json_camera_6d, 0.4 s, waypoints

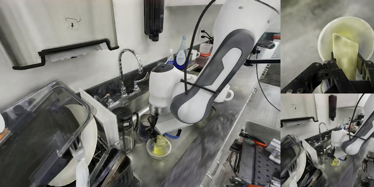R 86 206 618, 4 84 53, -94 21 -28, 37. Camera 453, -4 -85 -53
{"arm": {"position": [0.086, 0.206, 0.618], "rotation": [0.347, 0.491, -0.799, -0.937, 0.214, -0.275], "gripper": 0.037}}

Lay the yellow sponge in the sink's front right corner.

{"arm": {"position": [0.111, 0.172, 0.609], "rotation": [0.450, 0.457, -0.768, -0.892, 0.264, -0.366], "gripper": 0.000}}
